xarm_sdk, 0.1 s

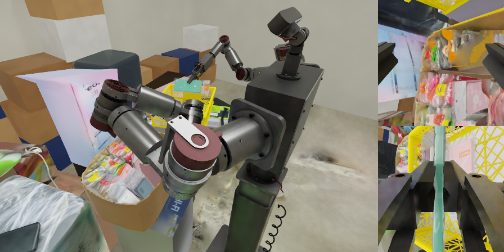R 528 -287 190, 17 81 -56, 23 -59 -78, 6. L 436 86 138, 74 -26 -62, -67 -20 -72, 81. Camera -179 703 704, 48 -67 -56, -81 -58 0
right.set_servo_cartesian([528.3, -287.2, 189.6, -125.9, -16.8, -0.3])
right.set_gripper_position(64)
left.set_servo_cartesian([435.8, 85.9, 138.0, -130.8, -18.9, -94.1])
left.set_gripper_position(829)

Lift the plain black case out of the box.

right.set_servo_cartesian([528.3, -287.0, 189.6, -125.9, -16.8, -0.2])
right.set_gripper_position(0)
left.set_servo_cartesian([397.0, 81.1, 51.9, -138.0, -20.2, -92.2])
left.set_gripper_position(846)
